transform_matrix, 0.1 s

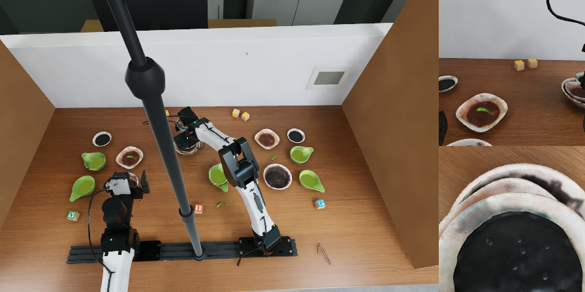R 465 61 86, 38 29 -88, 55 -83 -4, 89. L 242 255 191, 100 3 -8, 3 -100 2, 101. Camera -175 -49 995, 55 -4 -83, -4 -100 2
right matrix: 0.743 0.554 0.375 0.465 0.474 -0.832 0.288 0.061 0.472 -0.036 -0.881 0.086; gripper: 0.089
left matrix: 0.077 0.031 0.997 0.242 0.026 -0.999 0.029 0.255 0.997 0.023 -0.078 0.191; gripper: 0.101

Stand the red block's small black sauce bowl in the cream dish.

right matrix: 0.742 0.511 0.434 0.478 0.437 -0.859 0.265 0.068 0.508 -0.007 -0.861 0.090; gripper: 0.076
left matrix: 0.076 0.030 0.997 0.242 0.025 -0.999 0.029 0.255 0.997 0.023 -0.077 0.191
